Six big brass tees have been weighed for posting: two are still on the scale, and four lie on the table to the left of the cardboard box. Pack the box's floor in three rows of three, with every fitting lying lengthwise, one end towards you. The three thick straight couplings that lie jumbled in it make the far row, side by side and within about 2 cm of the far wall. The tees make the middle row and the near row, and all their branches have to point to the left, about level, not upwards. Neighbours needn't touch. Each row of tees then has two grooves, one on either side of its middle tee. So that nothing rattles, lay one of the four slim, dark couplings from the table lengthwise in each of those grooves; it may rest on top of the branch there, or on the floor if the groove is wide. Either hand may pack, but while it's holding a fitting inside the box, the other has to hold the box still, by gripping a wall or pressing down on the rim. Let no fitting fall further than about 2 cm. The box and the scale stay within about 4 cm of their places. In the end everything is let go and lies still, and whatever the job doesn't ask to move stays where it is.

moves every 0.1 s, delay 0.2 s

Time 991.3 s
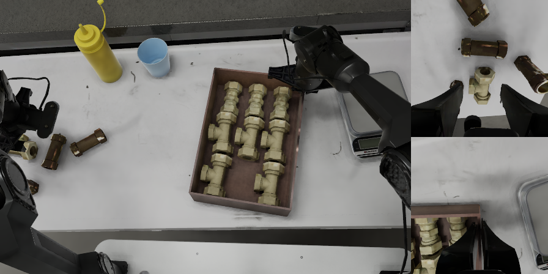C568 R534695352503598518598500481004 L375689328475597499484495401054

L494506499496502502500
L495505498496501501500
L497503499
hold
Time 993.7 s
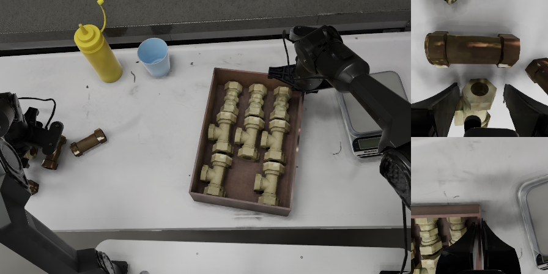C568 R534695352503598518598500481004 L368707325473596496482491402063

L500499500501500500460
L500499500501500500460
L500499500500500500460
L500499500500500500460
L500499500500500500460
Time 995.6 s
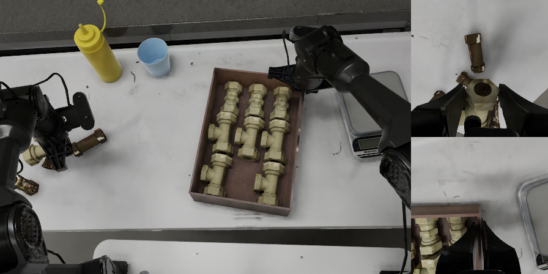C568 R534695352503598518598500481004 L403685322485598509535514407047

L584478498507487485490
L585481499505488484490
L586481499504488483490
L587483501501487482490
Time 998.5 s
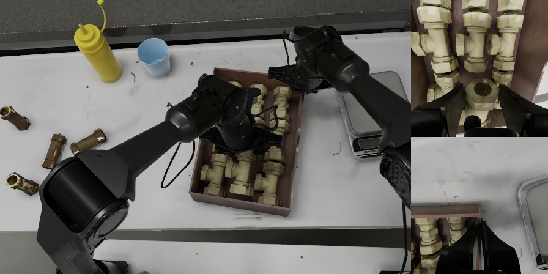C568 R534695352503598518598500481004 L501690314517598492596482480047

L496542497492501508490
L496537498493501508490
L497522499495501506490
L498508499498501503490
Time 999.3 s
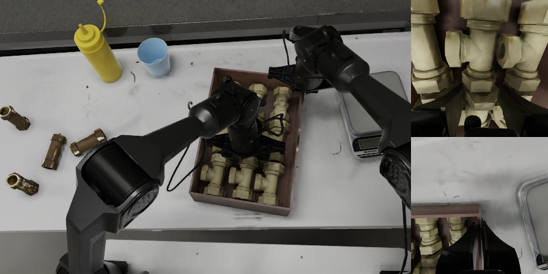C568 R534695352503598518598500481004 L501704313508598483598489482047

L496500498
L496500498
L496500498
L496500498
L498500498
L498500498
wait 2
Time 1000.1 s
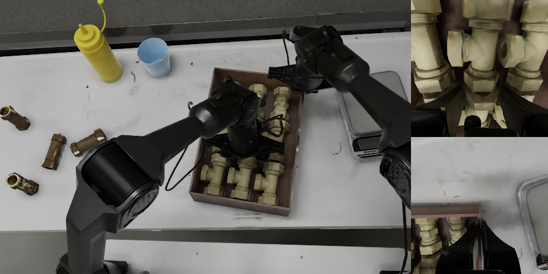C568 R534695352503598518598500481004 L500704313506598483598490481047

L499500499499500500514
L500500499500500500507
L500500499500500500505
hold
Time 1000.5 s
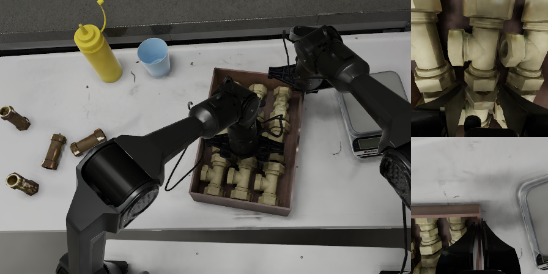C568 R534695352503598518598500481004 L500704313506598483598490481055

L500503500
L500503500
L500503500
L500503500
L500503500
L500483501504500496500
L500464502508500491500
L492452502509499490500
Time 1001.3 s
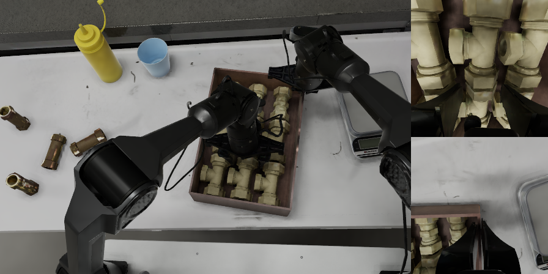C568 R534695352503598518598500481004 L500703312506598483598490481054

L484451502508497491500
L459465498504492495500
L437477493500487499500
L422488489498481500500
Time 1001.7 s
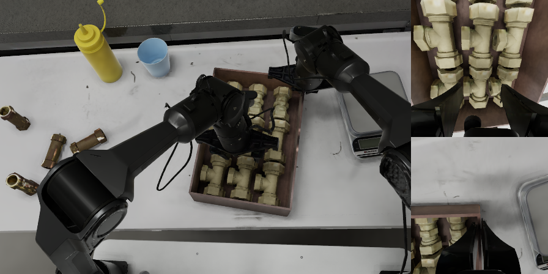C568 R534695352503598518598500481004 L496689312515598491597483482054

L419494488497477500500
L419498488495467497500
L421501489494459494500
L423503489493451491500
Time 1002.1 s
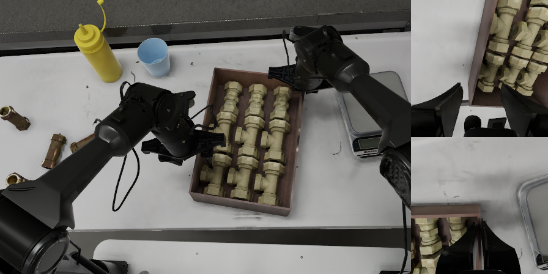C568 R534695352503598518598500481004 L466684308518598493598483509054

L426504489493446490500
L431505489494444487500
L436505489495443486500
L440506490498443484500
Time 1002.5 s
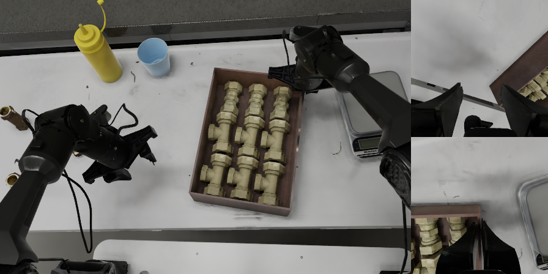C568 R534695352503598518598500481004 L443683305527596501579477557054

L443505492500444483500
L445505493501444481500
L445505493503445480500
L445505493504445478500
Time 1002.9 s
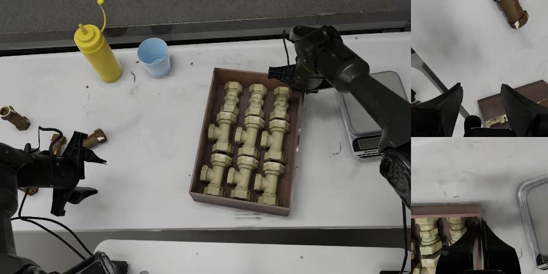C568 R534695352503598518598500481004 L421684302534592522523470593054

L445506494504445476500
L445506495506445474500
L443506495508445472500
L441506495512445470500
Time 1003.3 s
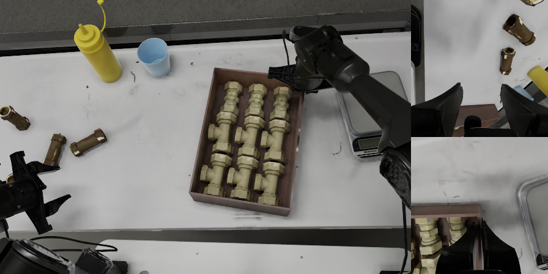C568 R534695352503598518598500481004 L400685299527583549452468582054

L439506495515446470500
L442504496519449468500
L446503497522451467500
L465500500517467476500
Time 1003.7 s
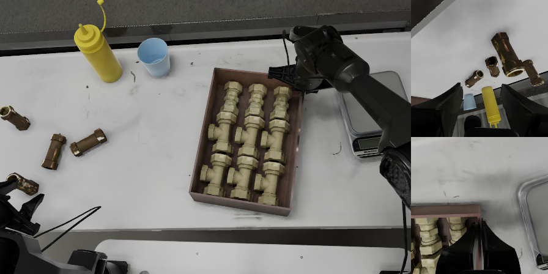C568 R534695352503598518598500481004 L383686297515572567412479542054

L482498503512483485500
L495498505508494491500
L499498505506497493500
L499497505506497494500
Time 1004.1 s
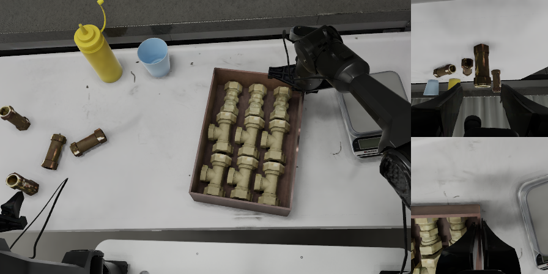C568 R534695352503598518598500481004 L372688296503563578401495509054

L499497505506498494500
L500497505506499495500
L501496504504500497500
L500496502
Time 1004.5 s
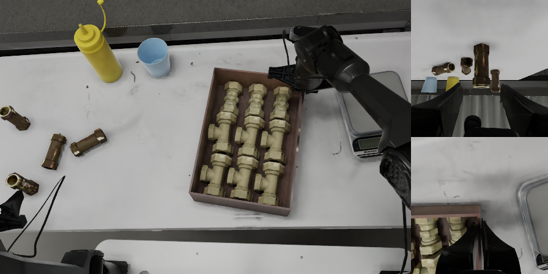C568 R534695352503598518598500481004 L372688297504560580400499506054

L500498501
hold
hold
hold
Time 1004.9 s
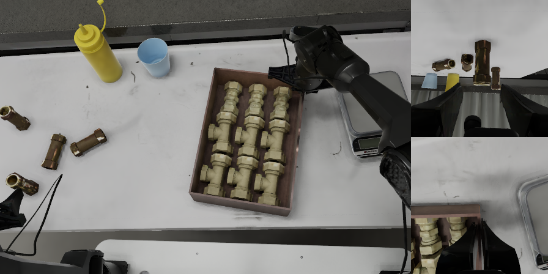C568 R534695352503598518598500481004 L372687297505558581400500506054

L500516495500500500494
L500532490500500500494
L501537501
L502534513
L503526520
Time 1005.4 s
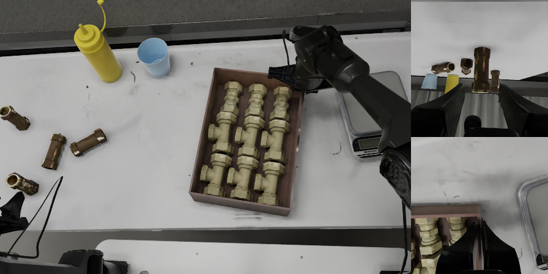C568 R534695352503598518598500481004 L371692296505557582400501505048

L505521522
L506513514
L507507507499503500500
L507504501499503500500
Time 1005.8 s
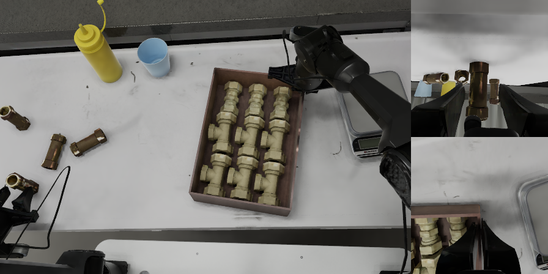C568 R534695352503598518598500481004 L371700302504557582400501504048

L507503500498503500500
L507502500498503501500
L507502500499503501500
L506501500499503501500
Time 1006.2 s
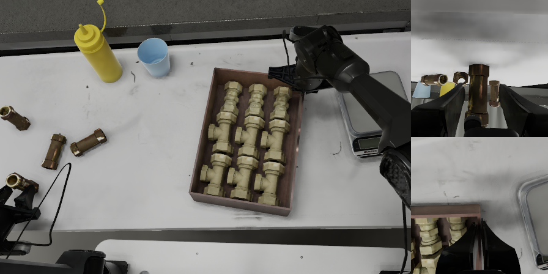C568 R534695352503598518598500481004 L371701303504557582400501504048

L505500500
L504500500
L503500500
hold
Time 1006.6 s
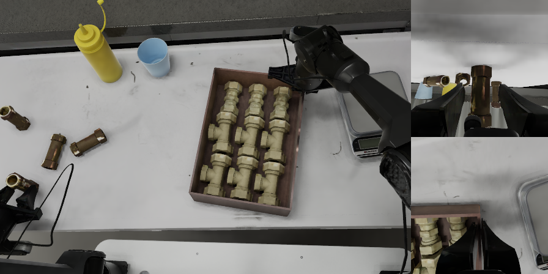C568 R534695352503598518598500481004 L372702303505558581400501505048

hold
hold
hold
L500500500500500500460
L500500500500500500460
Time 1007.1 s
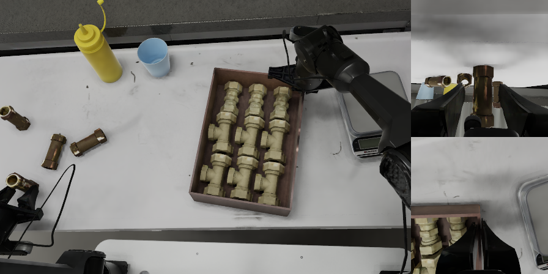C568 R534695352503598518598500481004 L373702303505558581400501506048

L500500500500500500467
L500500500500500500470
L499500500500500500470
L500500500500500500470
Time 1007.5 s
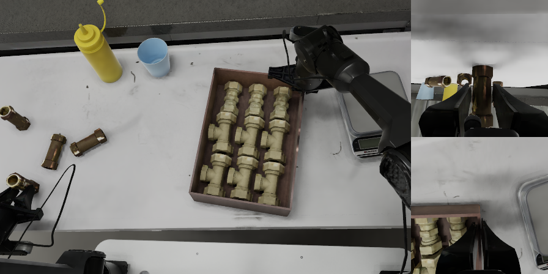C568 R534695352503598518598500481004 L373702303505558581400501506030

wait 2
L503487501498502504490
L506475501497505508490
L530471507495517518490
L552474512492528526490
L570481516492538531490
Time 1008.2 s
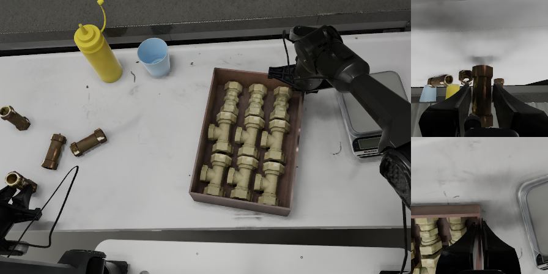C568 R534695352503598518598500481004 L374697303505561579401493511030

L575485516493543533490
L574488516495545532490
L572490516496546531490
L569491517499545530490
